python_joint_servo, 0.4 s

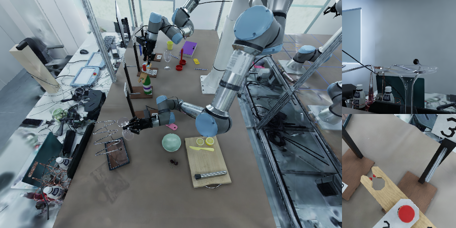R joints 41 -18 73 -89 109 27, 613 117 320, 26 21 -94, 63 -78 0, 52. L joints -44 -111 -78 32 33 117, 697 633 188, 96 29 0, 29 -96 0, 11. Camera 403 1107 996, 1 -59 -80, -100 -4 2
right.servo_j([0.716, -0.313, 1.275, -1.547, 1.897, 0.477])
right.gripper.move(0.052)
left.servo_j([-0.766, -1.943, -1.357, 0.561, 0.571, 2.046])
left.gripper.move(0.011)

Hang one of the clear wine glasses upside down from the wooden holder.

right.servo_j([0.714, -0.289, 1.196, -1.493, 1.894, 0.481])
left.gripper.move(0.000)
